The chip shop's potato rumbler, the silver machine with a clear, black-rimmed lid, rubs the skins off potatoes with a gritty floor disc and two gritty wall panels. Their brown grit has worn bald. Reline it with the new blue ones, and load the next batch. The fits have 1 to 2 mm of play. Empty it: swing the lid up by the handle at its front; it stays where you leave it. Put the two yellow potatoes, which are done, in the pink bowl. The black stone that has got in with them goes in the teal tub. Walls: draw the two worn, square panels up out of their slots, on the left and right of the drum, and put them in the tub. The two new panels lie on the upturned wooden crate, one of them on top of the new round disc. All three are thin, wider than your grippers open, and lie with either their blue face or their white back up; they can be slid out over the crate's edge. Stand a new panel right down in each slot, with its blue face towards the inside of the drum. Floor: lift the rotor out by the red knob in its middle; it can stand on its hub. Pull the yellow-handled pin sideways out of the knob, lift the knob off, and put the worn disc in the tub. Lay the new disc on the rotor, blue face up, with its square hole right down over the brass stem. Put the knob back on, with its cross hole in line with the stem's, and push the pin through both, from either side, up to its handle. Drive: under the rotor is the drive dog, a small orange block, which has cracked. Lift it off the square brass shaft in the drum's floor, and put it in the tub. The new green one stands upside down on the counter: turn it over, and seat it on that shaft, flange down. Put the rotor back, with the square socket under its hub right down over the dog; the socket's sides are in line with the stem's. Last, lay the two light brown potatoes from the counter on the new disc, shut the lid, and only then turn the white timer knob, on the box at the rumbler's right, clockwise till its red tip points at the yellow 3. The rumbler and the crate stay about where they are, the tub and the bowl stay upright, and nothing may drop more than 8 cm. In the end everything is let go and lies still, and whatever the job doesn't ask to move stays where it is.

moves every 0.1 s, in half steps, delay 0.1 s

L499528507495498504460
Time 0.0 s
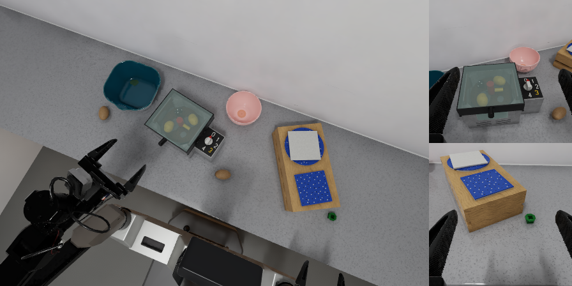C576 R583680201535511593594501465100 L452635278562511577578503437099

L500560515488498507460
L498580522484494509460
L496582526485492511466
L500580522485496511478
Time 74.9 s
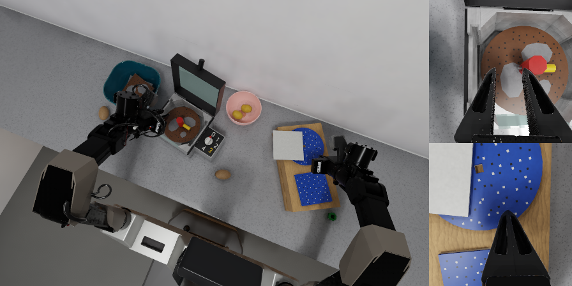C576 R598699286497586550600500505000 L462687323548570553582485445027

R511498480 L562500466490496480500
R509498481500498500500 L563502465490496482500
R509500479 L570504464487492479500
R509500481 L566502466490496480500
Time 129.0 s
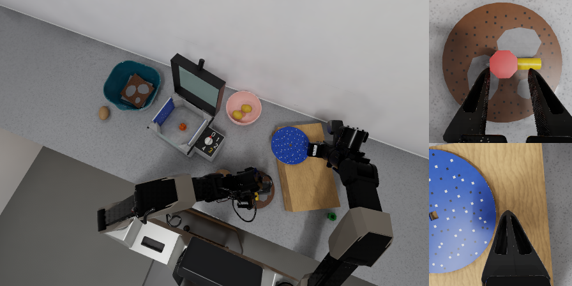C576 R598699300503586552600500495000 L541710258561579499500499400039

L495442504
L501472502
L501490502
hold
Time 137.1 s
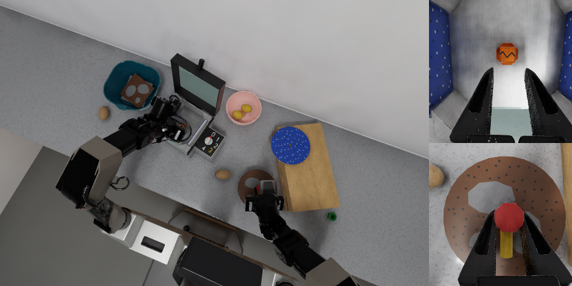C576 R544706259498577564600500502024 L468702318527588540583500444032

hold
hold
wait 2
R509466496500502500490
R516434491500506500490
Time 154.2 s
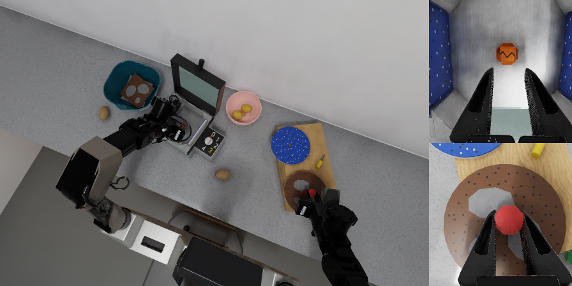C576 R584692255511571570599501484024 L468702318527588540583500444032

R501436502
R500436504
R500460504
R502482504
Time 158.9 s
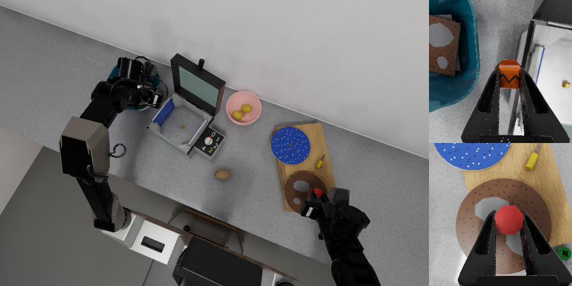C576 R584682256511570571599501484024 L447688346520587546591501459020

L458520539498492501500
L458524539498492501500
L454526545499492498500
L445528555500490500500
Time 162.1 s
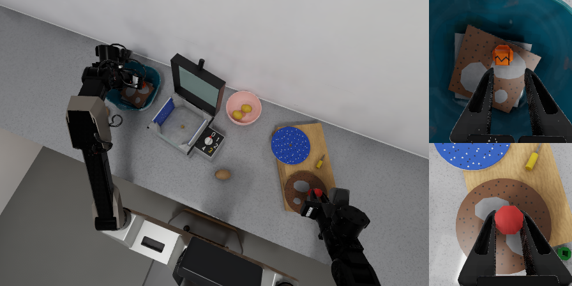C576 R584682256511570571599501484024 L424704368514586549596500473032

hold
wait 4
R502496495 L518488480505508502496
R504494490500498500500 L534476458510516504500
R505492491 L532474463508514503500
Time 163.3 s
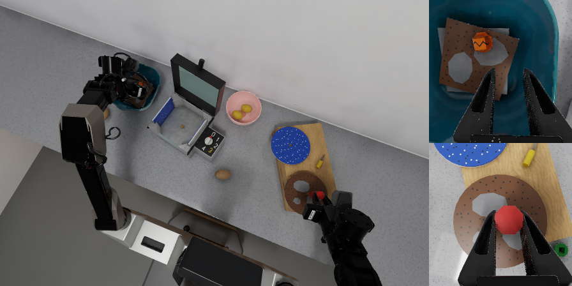C576 R585680253510570570599501485024 L432700356519582554590507458028

R504494494 L537466463512514504500
R505494491500496500500 L544466456517518504500
R505492491 L552470442516522502500
R507492491 L556464442519522503500
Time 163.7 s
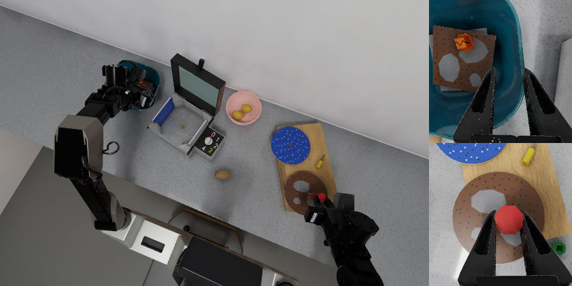C576 R586680252509571570599501487024 L438696348523578559585513449028

R506490489 L556462442520522502500
R506492489500498500500 L555466445519522503500
R506490489 L554472443519522503500
R507488486502496499500 L556474442520524502500
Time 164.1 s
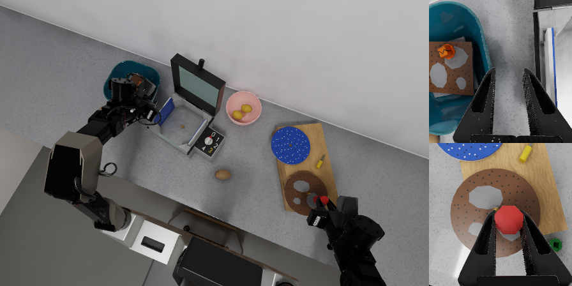C576 R587678250508571570599501488024 L448691339529571564577522440028

R507488486 L553478445519522503500
R509488485 L555478445519520503500
R508490484500498500500 L559480443520522502500
R507490486 L554484447519522503500
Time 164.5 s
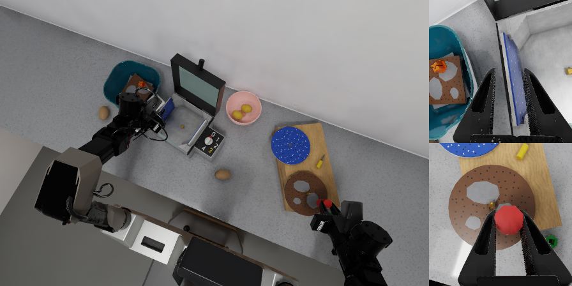C576 R588677247506571570599501490024 L457688329536563568567533434028

R510488487500498500500 L554486447519522503500
R509488485 L559488443520524502500
R510488487502498499500 L554490447516522502500
R507488486 L554492447516522502500
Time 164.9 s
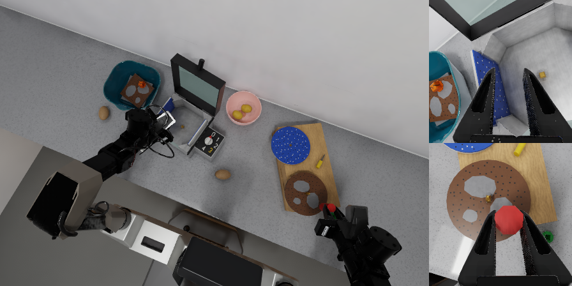C576 R590675244505571571600501492024 L466687320544556570557543430028

R508490484500496500500 L558490448520524502500
R507490486 L553494450516520502500
R510488487 L555496449516522502500
R509488485502498499500 L559494445519524503500
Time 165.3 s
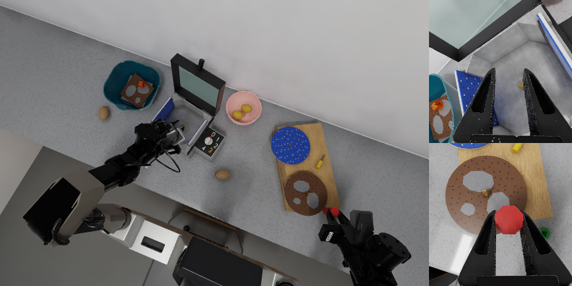C576 R591673241504571570600501493024 L476685312552548571546554429028

R507488486 L553498450514520503500
R509490485500498500500 L555498449514522503500
R508488484 L560498447519524503500
R510490487 L553500450514522503500
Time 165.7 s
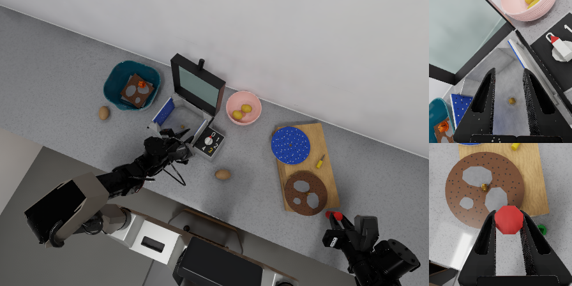C576 R593672238502571570600501496024 L486683304561539569536564432028

R507488486502498499500 L555506449513522505500
R506488484 L558504448518524506500
R509490485 L554506452514522503500
R508490488502498499500 L555508449513522505500
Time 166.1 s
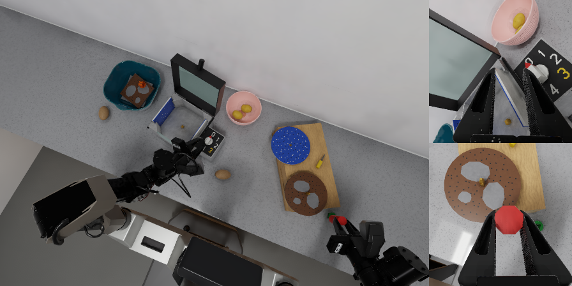C576 R594670235502571570600501497024 L495682295569534564524572436028

R507488486 L558508448518524506500
R507490486 L555506451514522503500
R507490486502498499500 L555512451513520505500
R507490486 L559510449516522506500
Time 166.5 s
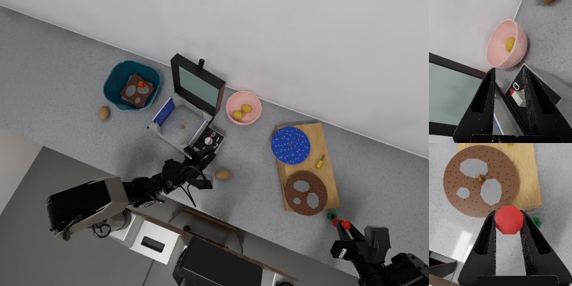C576 R595669233500571571600501499024 L505683287576529558513581442028

R508490488499498498500 L556508453512520504500
R507490486 L558510452514520503500
R507490486 L564510450517524504500
R508492488 L557512455515522505500
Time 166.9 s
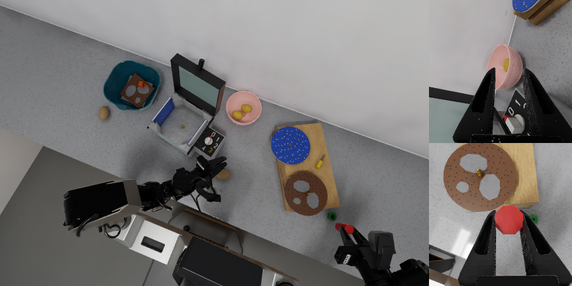C576 R596667230499571570600501500024 L515683279583525550503587451028

R505490487502498499500 L557514455514520503500
R505490485 L562516452516522502500
R507490486 L559518454514520503500
R507492491500498500500 L560522456514520503500
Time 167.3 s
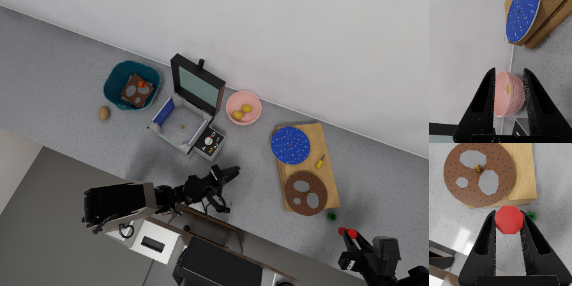C576 R597666227499571571600501502024 L526685272588522542496592462028

R505492491 L563522454518522501500
R506494493 L558524456515520500500
R504496494 L558530456514520503500
R503496492 L563530454516522502500
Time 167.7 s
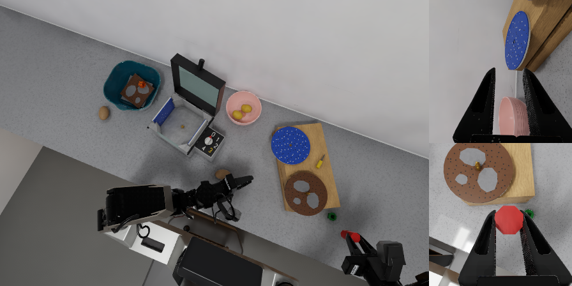C576 R598664226498571571600500503024 L537688265593518532490596475028

R503496492 L558526458515520500500
R504496494502498499500 L553528461515516500500
R503496497 L547526463513516501500
R505498496 L544524464511514500500
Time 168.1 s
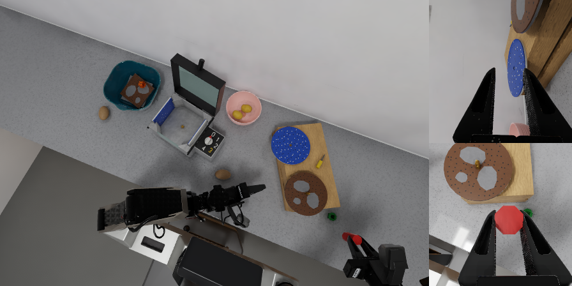C576 R598664224497570571600500504024 L547691258596514522488599488028

R503496497 L534518473509510501500
R501498497 L526514478504508500500
R501498497 L521510483504508500500
R501498497 L519510483504508500500
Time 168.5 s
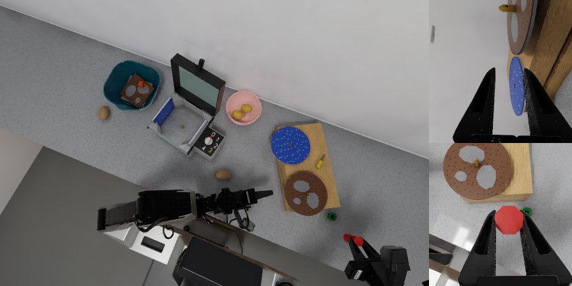C576 R599663224497570571600500504024 L552693255598513517488599494028

R501496497 L515510485504506500500
R501496497 L515510485504504500500
R503498497 L515508485502506499500
R503498497 L515506485502506499500
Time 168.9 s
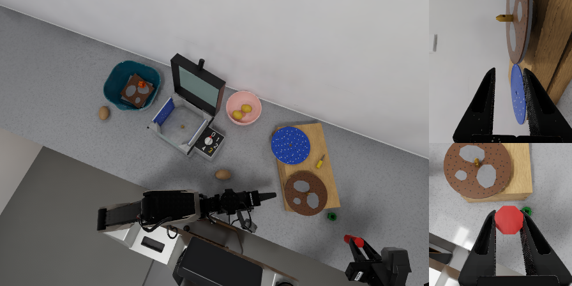C576 R599663223497570571600500504024 L555695253598512514488599497028

L512506488503504501500
L507504491
L503502492
L501500493
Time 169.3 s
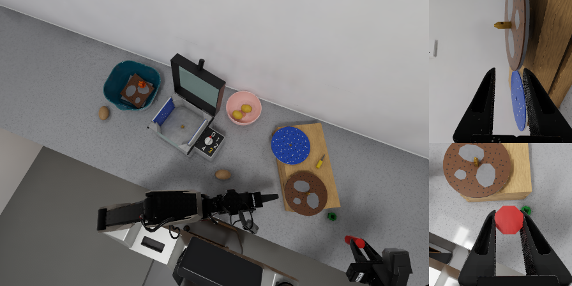C576 R599663223498570571600500504024 L556695253598513513488599498028

L501502493
L501500493
L502500495
hold
hold
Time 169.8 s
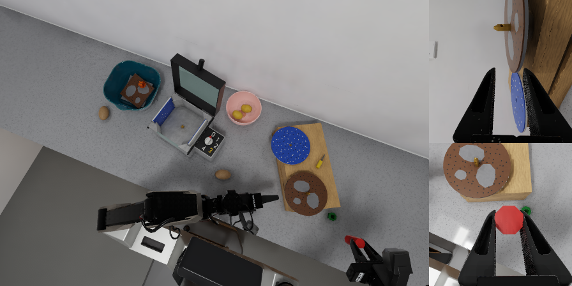C576 R599663223497570571600500504024 L557695252598513513488599498028

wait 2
L516516502503500497500
L529532503503500492500
L532542504501500493500
L528544506501500497500
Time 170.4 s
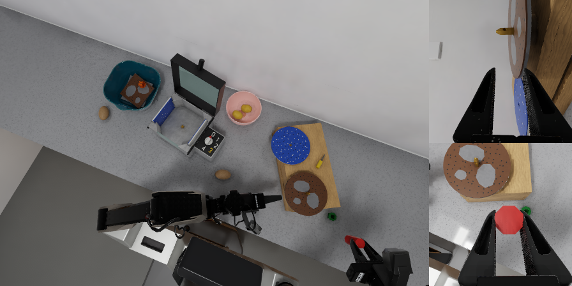C576 R599663223497570571600500504024 L561698252599508512492600500028

L535526507500500496500
L542512506501500491500
L542508508500500489500
L541510509501500491500
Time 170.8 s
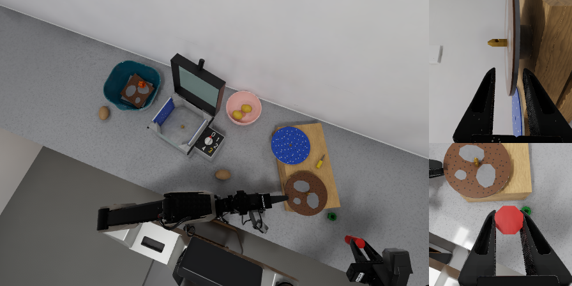C576 R599663223497570571600500504024 L569699252599501512499600500028

L523514508
L508514508
L500506506500498500471
L499502507500498500471
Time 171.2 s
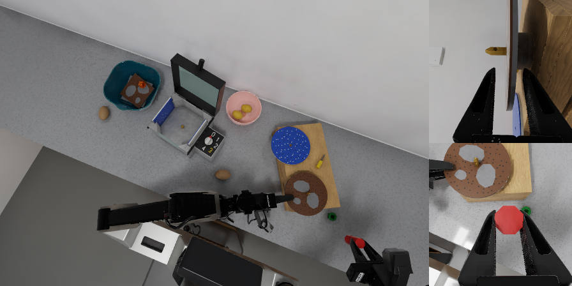C576 R599663223497570571600500504024 L572701252599500511500600501014

L499500507500500500486
L499500507500500500494
L499500507500498500494
L500500504500498500494
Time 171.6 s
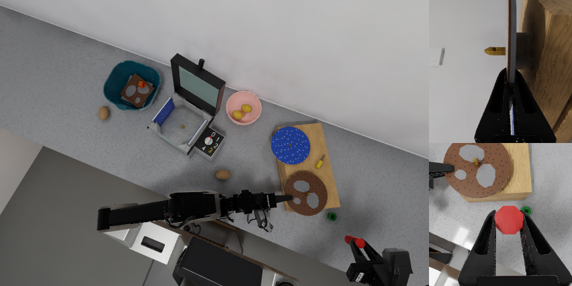C576 R599663223497570571600500504024 L572701252599500511500600501006

L500472504
L500442504
L499430503
L499416503500498494494
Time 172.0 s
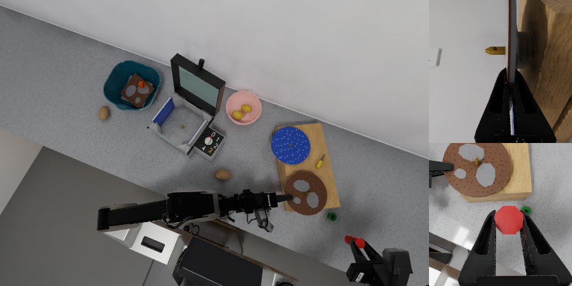C576 R599663223497570571600500504024 L571699253599505512495600500006

L500430500501500491494
L501452497501500491494
L502474495500500494494
L502484495
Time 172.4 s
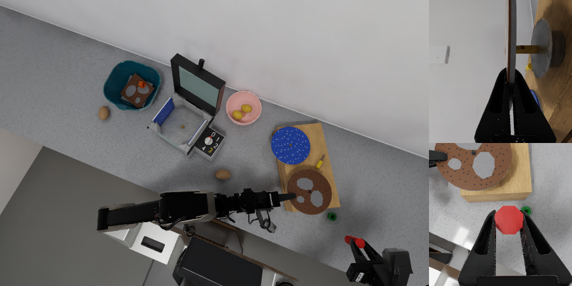C576 R599663223497570571600500504024 L571692253599502513498600500006

L502484495
L502486495
L501488497
L501490497
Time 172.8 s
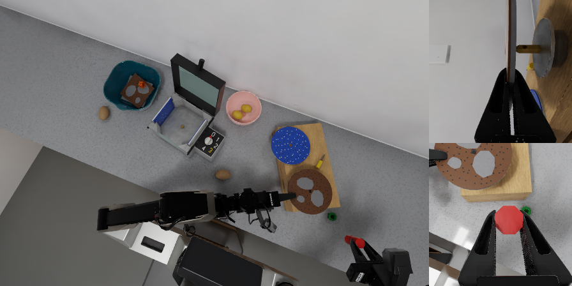C576 R599663223497570571600500504024 L571691254599502513498600500006

L502492499
L499494498
hold
hold
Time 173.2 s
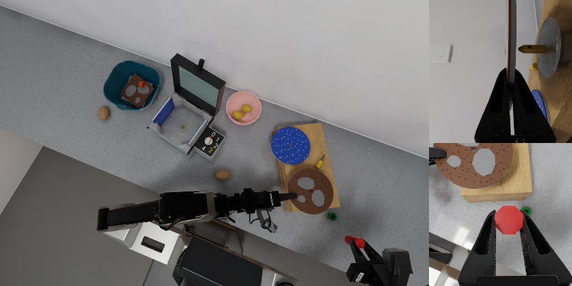C576 R599663223497570571600500504024 L571690254599500513500600501006

L499504498
L499504498
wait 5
L476492514499496503494
L452484531497492503494
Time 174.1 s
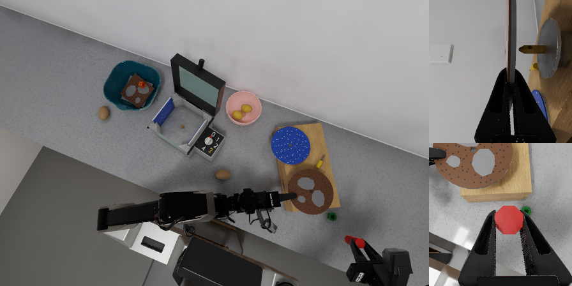C576 R599663223497570571600500504024 L570690253599502513498600500006

L458476530496492502494
L453470539498490501494
L442474544497488503494
L432478550495486504494
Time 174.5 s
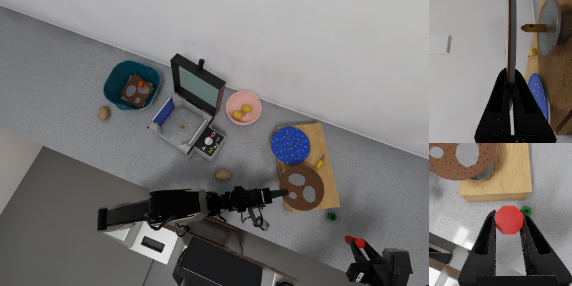C576 R599663223497570571600500504024 L561689258598506518495600497006

L454476536498490501494
L454478536498490501494
L443484541497490503494
L431488548496488506494
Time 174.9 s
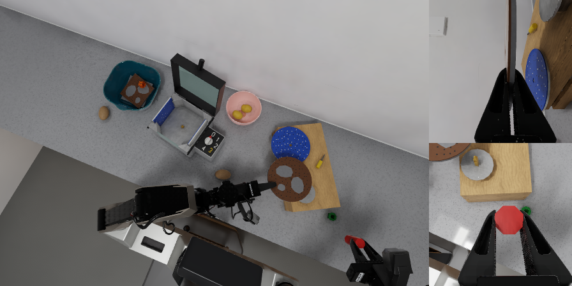C576 R599663223497570571600500504024 L551687264597509523492600494006

L453484539499490503494
L452482535499488503494
L443488539497488503494
L432490544496488506494
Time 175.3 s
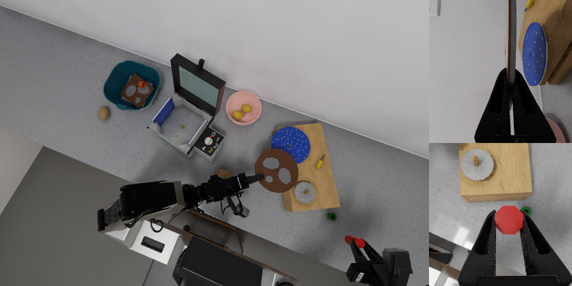C576 R599663223497570571600500504024 L541686270595513529489599491006

L451488538499490503494
L449486534499490503494
L442490537497488503494
L430490545496486506494
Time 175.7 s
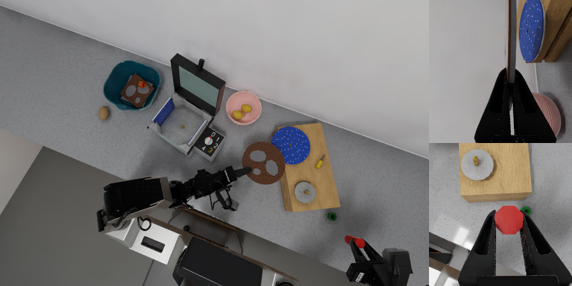C576 R599663223497570571600500504024 L530685276592517535486598489006

L451488533497490503494
L450486532499490503494
L439490536497488503494
L427492543496486506494
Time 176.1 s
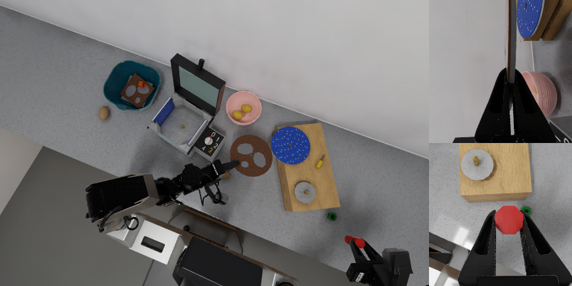C576 R599663223497570571600500504024 L520684282589521540484598485006

L450490532499490503494
L448488532499490503494
L439490536497488503494
L425490544496484506494
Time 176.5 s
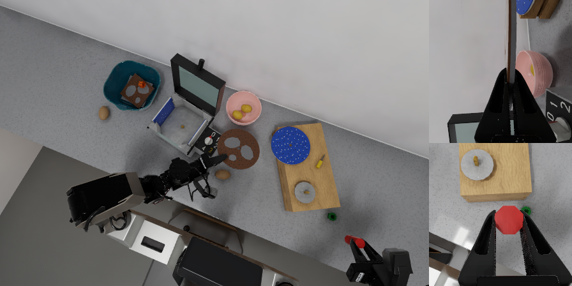C576 R599663223497570571600500504024 L510683287586525545482597482006

L448488532499490503494
L448488530501488502494
L438492534497488503494
L426494540496486506494
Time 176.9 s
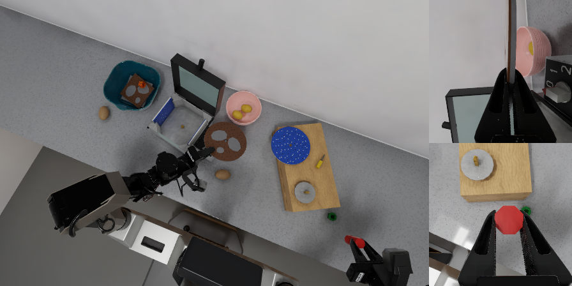C576 R599663223497570571600500504024 L500682292582528550480596479006

L447490533499488503494
L447488533501486502494
L437492537498486505494
L425492544498484505494
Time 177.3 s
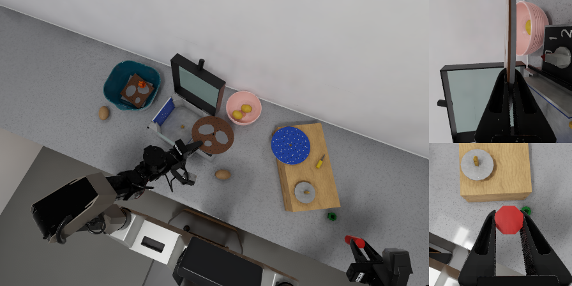C576 R599663223497570571600500504024 L489682298578532555479594475006

L447490533502488504494
L447492535502486504494
L441496540498486505494
L428492552498482505494
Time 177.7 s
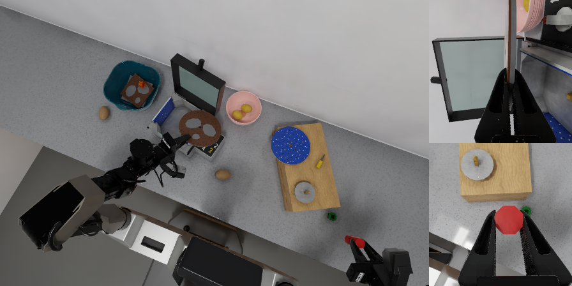C576 R599663223497570571600500504024 L479681304573535559479593471006

L449490539502486504494
L449490539502486504494
L442494542498486505494
L429492553499482507494
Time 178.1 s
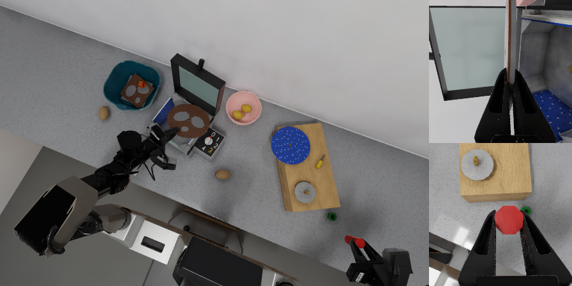C576 R599663223497570571600500504024 L469680310567538564479592468006

L449490539502486504494
L448492537501486502494
L442496542498484505494
L428496552499480507494
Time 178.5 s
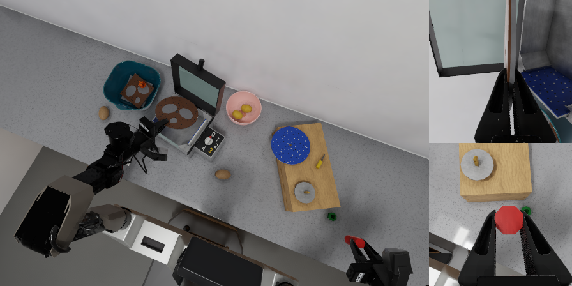C576 R599663223497570571600500504024 L459679317560540569479592465006

L450498536499488503494
L448500537497486503494
L440504544496484506494
L431502553498482505494
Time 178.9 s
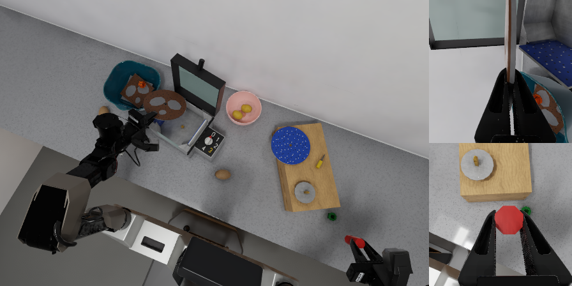C576 R599663223497570571600500504024 L450678324553542574480591463006

L450504536497488503494
L450510536495486504494
L442512542496484506494
L432514550496482506494
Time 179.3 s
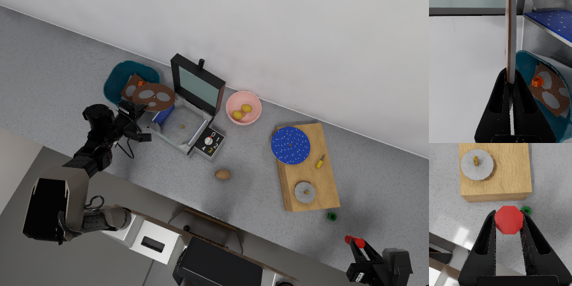C576 R599663223497570571600500504024 L441679331546544577482590460006

L450514536495488504494
L448518532495488504494
L439518536493486505494
L429522543494482507494
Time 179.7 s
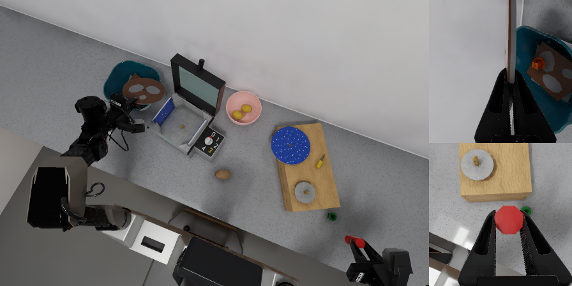C576 R599663223497570571600500504024 L431681338538547580483588456006

L450518530495488504494
L449524528495488504494
L440528534493486505494
L437530537493486505494
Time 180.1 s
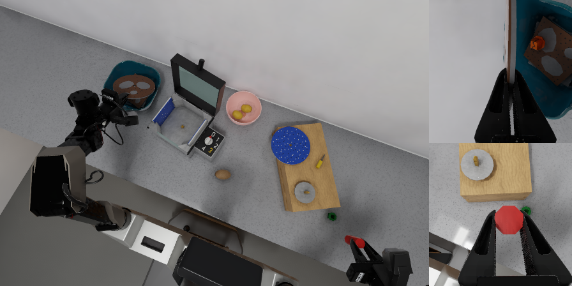C576 R599663223497570571600500504024 L422684344530550581485587453006

L447542533493488505494
L458552528493490505494
L474566526496494502494
L487576525
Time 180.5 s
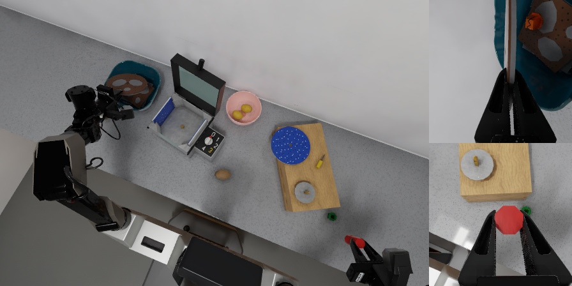C576 R599663223497570571600500504024 L415691350524551583485586451006

L493568514494498500494
L498568510492498501494
L503564512
L504546509
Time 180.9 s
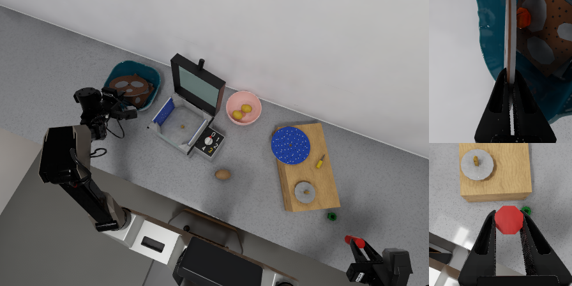C576 R599663223497570571600500504024 L414701353523551583485586451006

L502530499
L498516496495500498514
L498512496496500500513
L498510496497498499509
